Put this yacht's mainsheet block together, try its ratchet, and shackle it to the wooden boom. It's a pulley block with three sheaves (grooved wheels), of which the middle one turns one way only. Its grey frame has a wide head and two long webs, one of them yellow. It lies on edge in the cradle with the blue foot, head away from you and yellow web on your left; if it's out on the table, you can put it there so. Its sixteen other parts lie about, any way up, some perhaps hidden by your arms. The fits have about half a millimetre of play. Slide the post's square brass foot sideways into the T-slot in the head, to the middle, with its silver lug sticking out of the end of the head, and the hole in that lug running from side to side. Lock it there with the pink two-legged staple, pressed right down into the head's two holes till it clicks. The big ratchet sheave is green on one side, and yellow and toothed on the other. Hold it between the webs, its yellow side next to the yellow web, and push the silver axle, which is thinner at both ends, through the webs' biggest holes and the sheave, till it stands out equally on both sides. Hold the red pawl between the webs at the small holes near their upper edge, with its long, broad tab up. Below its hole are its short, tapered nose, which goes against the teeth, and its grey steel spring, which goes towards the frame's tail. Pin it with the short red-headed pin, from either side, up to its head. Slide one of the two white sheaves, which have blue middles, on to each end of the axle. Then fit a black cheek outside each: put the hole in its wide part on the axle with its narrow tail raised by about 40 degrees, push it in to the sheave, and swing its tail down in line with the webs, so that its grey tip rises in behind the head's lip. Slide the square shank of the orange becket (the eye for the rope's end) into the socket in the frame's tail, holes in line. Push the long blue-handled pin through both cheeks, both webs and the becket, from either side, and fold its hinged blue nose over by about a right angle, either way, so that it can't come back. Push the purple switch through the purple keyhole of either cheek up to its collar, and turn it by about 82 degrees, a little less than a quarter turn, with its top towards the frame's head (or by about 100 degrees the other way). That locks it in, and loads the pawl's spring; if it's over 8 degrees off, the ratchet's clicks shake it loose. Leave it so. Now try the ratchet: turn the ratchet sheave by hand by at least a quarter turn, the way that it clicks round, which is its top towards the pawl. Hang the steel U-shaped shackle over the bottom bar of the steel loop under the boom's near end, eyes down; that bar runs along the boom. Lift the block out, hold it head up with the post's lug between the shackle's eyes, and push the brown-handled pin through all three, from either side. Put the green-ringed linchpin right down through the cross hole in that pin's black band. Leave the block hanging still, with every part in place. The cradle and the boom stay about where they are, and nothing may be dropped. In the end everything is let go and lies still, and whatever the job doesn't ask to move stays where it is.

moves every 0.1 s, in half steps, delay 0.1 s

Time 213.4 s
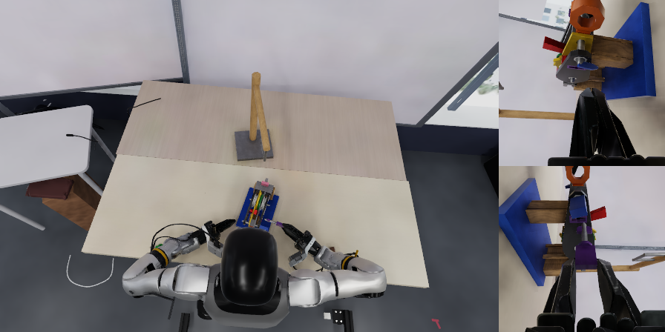C561 R532738328424497565502400498019e582698279 L493741332588507547501599483000e425715282

R504510494
R504510494
R504510496
R504506498
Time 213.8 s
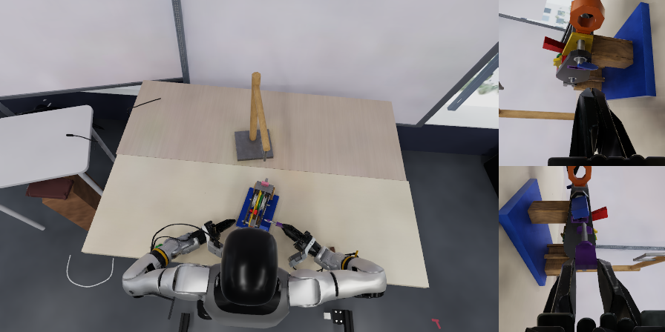C561 R532738327425498566502400499019e582698279 L493741332588507547501599483000e425715282

R502504498
hold
hold
hold
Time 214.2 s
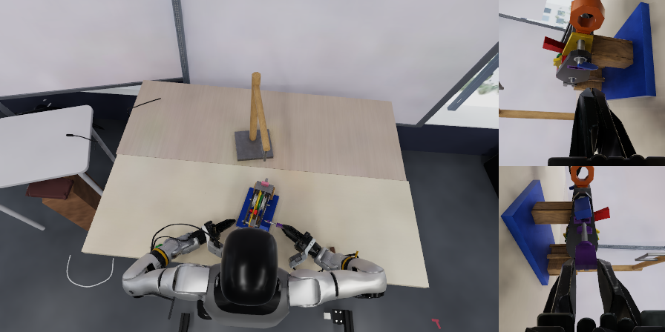C561 R532739327425499566501400500019e582698278 L493741332588507547501599483000e425715282

hold
R496502502500498498490
R494502504
R490500507
R490498505
R488496505
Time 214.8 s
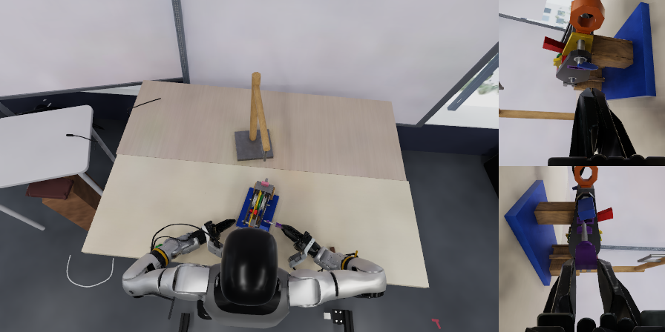C561 R532740327424501566500400501019e582698279 L493741332588507547501599483000e425715282

R486494505
R486494507
R486494507
R486494507
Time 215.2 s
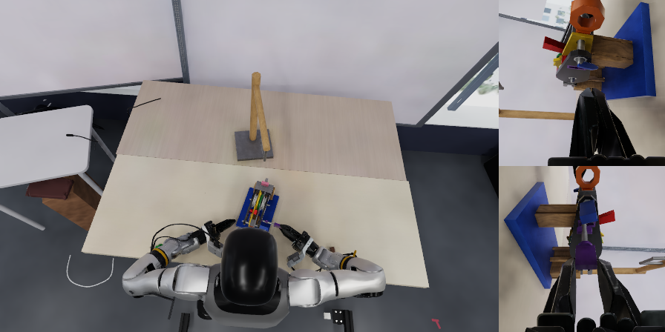C561 R530740328424501565499400501019e582699279 L493741332588507547501599483000e425715282

R488494505
R488494505
R488492505
R486492507
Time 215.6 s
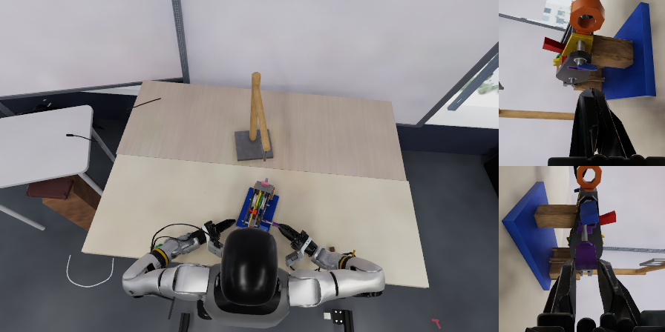C561 R529740328424501565499400500019e582700279 L493741332588507547501599483000e425715282

R482492507
R484494507
R486492505
R490492505
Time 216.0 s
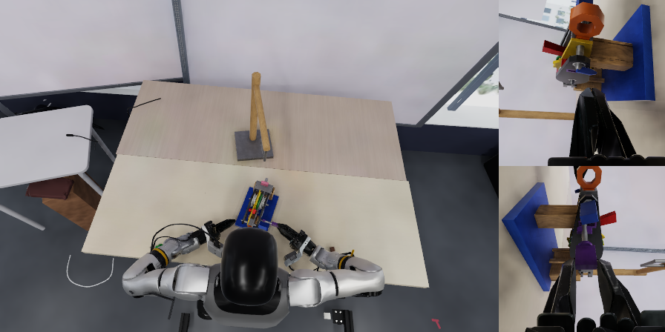C561 R528740329425501566499400501019e581700279 L493741332588507547501599483000e425715282

R490492505
R492492505
R492492505
R492492503
R494494502
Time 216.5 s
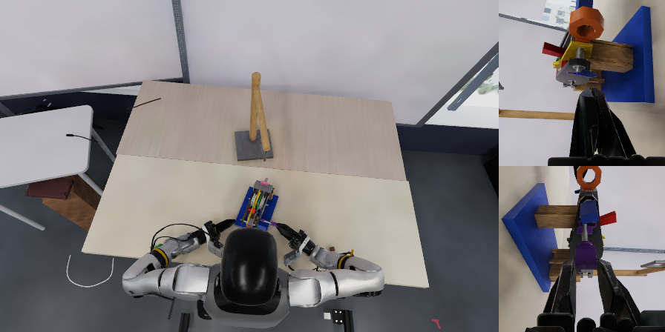C561 R528740329424501565499400501019e581700280 L493741332588507547501599483000e425715282

R496494502
R498494500
R500496500
hold
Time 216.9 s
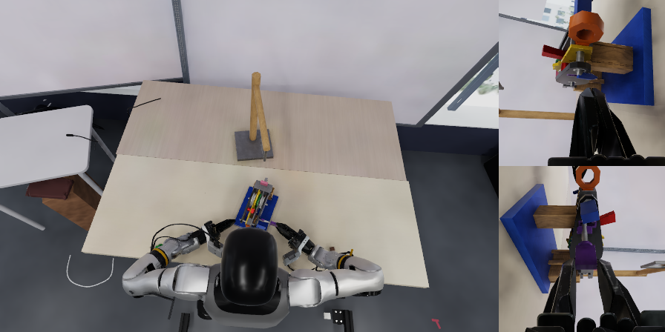C561 R527740329424501565499400500019e581700280 L493741332588507547501599483000e425715282

hold
hold
hold
hold
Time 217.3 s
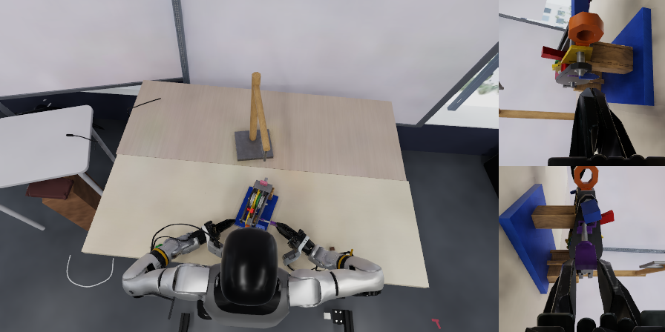C561 R527739329424500565500400500019e581700280 L493741332588507547501599483000e425715282

hold
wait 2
R506500498
R512498495500502498490
R516500493
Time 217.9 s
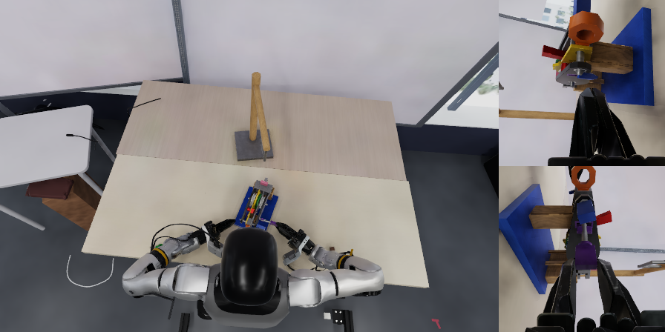C561 R527739329424499565501400499019e581700280 L493741332588507547501599483000e425715282

R515504491498504496490
R513510491498504496490
R510510493
R508510495498502494490
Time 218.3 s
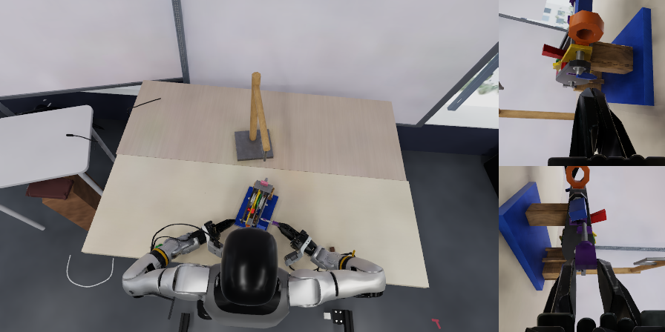C561 R529737328425498566502400498019e582699279 L493741332588507547501599483000e425715282

R508512495496500494490
R506512496496500494490
R506512498496502494490
R506512498
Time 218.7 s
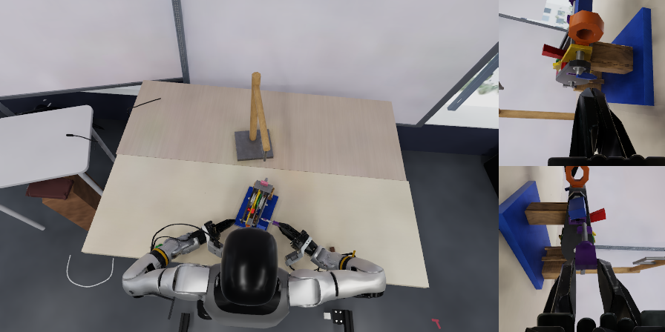C561 R529737328425498566501400498019e582699279 L493741332588507547501599483000e425715282

R504508498
R502504498
hold
hold
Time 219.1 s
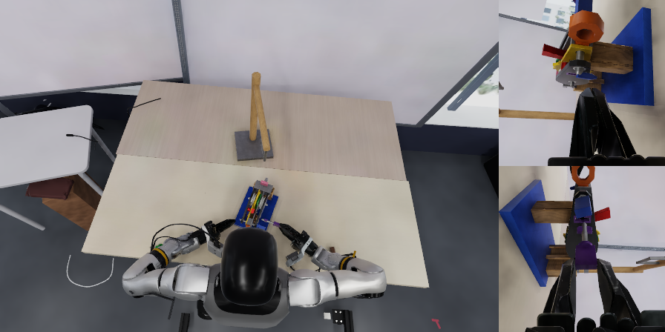C561 R530739328426500567499400500019e582699278 L493741332588507547501599483000e425715282

hold
R494502496500502502490
R490502495500506504490
R490502497500506504490
R494498498
hold
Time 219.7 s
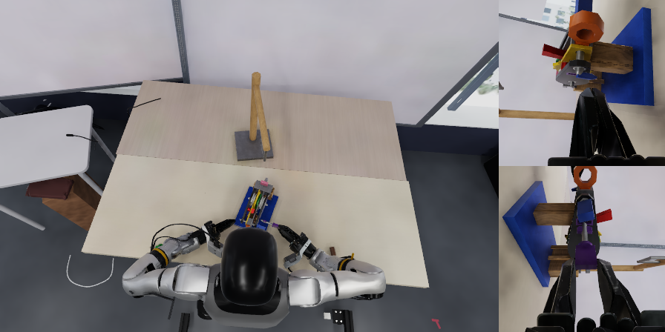C561 R529739327427500569500400500019e582699278 L493741332588507547501599483000e425715282

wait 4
R500500502
hold
R496500504
R494500506
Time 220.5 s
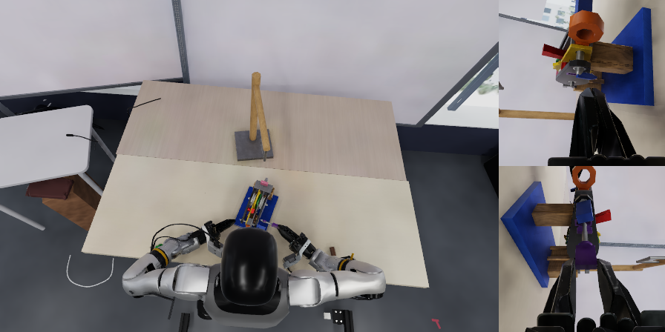C561 R528739327427500569500400500019e582700278 L493741332588507547501599483000e425715282

R492498507
R490496507
R490496507
R490496507
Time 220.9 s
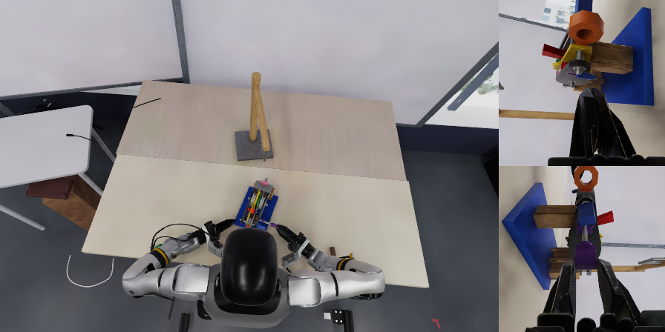C561 R527740327428500569500400500019e582700278 L493741332588507547501599483000e425715282

R488496507
R488494505
R488496505
R490496505
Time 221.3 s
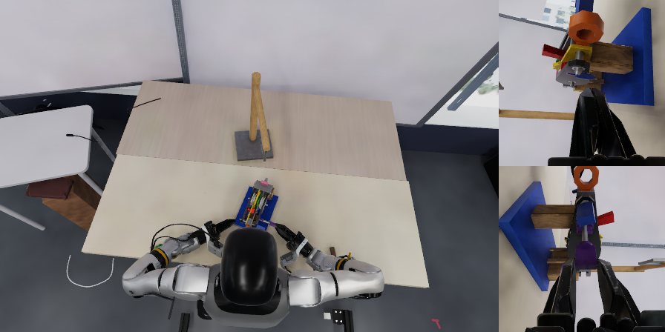C561 R526739328428500569500400500019e581701279 L493741332588507547501599483000e425715282

R490498505
R488498505
R490498505
R494496502
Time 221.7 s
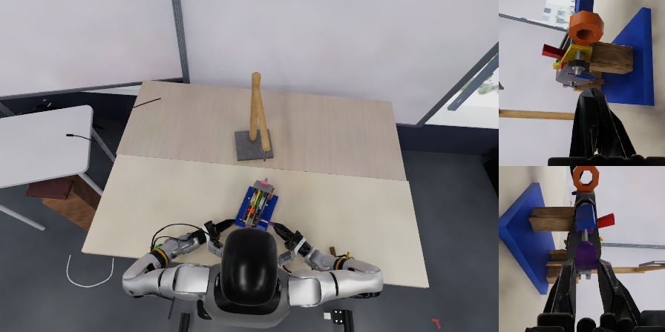C561 R525739329428500569500400500019e581702279 L493741332588507547501599483000e425715282

R498496502
R498496500
R498498500
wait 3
R494498502
R490500505
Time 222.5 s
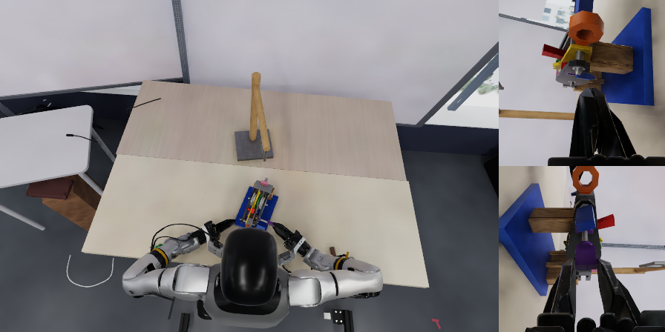C561 R524739329428500569500400500019e581702279 L493741332588507547501599483000e425715282

R488500507
R488500507
R490498505
R492500505
